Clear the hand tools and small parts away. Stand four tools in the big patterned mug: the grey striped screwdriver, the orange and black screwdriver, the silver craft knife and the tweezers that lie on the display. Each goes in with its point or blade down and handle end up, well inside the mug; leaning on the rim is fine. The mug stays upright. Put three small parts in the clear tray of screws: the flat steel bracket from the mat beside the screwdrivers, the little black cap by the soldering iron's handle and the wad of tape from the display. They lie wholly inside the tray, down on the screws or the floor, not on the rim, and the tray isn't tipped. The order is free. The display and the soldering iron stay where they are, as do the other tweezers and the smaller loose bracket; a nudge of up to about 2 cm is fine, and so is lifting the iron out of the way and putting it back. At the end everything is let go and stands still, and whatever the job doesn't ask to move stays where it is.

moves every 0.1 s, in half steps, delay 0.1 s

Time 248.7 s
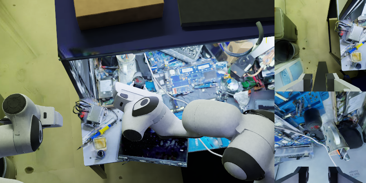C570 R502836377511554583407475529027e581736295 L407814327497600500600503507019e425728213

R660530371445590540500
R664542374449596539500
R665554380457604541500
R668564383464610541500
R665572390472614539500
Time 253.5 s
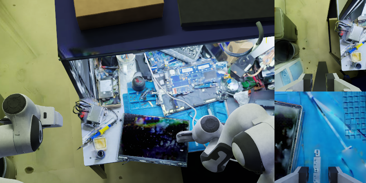C570 R567886330500600501600500506027e591734298 L407814327497600500600503507019e425728213

R498506504
hold
hold
R500498500500500500495
R500498500500500500495
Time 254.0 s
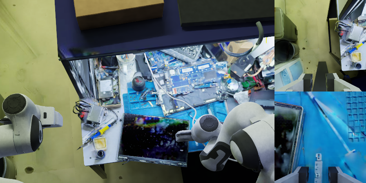C570 R567887331500600500600500506026e591735299 L407814327497600500600503507019e425728213

R500498500500500500495
R496498498500500500495
R496498498500500500495
R495498496500500500495
R495498496500500500495
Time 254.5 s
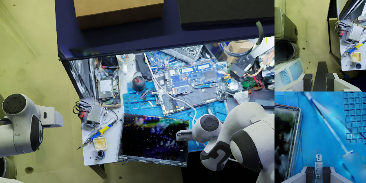C570 R568887331501600501600499506012e591735299 L407814327497600500600503507019e425728213

R498498497500500500495
R499498498500500500495
R502498499500500500495
R503498501500500500495
R503498501500500500508
